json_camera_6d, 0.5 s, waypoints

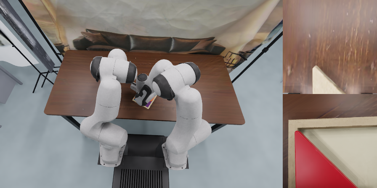R 2 4 1250, -1 40 91, 85 49 -20, 66. L -215 -120 1323, -3 48 88, -5 -88 48, 54. Camera 1125, 2 -48 -88
{"right": {"position": [0.002, 0.004, 1.250], "rotation": [0.526, -0.775, 0.350, 0.850, 0.486, -0.203], "gripper": 0.066}, "left": {"position": [-0.215, -0.120, 1.323], "rotation": [-0.998, 0.029, -0.049, -0.048, -0.878, 0.476], "gripper": 0.054}}

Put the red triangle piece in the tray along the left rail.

{"right": {"position": [0.004, 0.004, 1.250], "rotation": [0.520, -0.770, 0.371, 0.854, 0.475, -0.212], "gripper": 0.062}, "left": {"position": [-0.215, -0.121, 1.323], "rotation": [-0.998, 0.029, -0.049, -0.048, -0.878, 0.476], "gripper": 0.054}}
